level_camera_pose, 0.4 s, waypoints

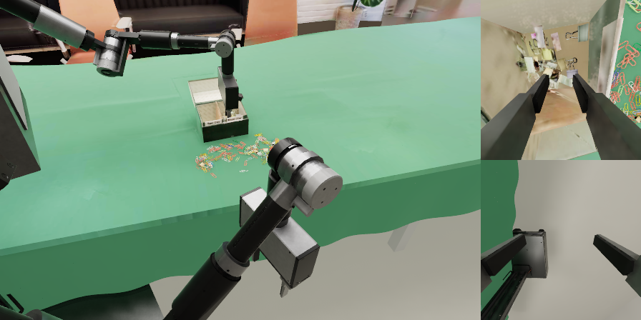R 59 555 339, -1 100 1, 56 2 -83, 82. L -43 609 1023, -2 100 8, 22 8 -97, 28. Camera 680, 0 63 78, 100 -1 0
R515639335499600501556502417082 L489652506498600508522508403028

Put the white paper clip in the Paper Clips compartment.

L489649506498600508521509403027
